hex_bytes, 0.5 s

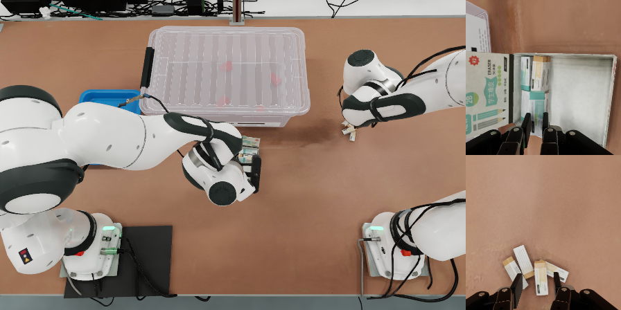R 462 968 493, 32 94 -9, 16 -15 -97, 42. L 0 976 339, 9 84 54, -7 55 -83, 18. Camera 1040, -1 94 35, 100 1 0

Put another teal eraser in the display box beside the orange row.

80080080080080080088B7E18408B37F082D8C6FFB
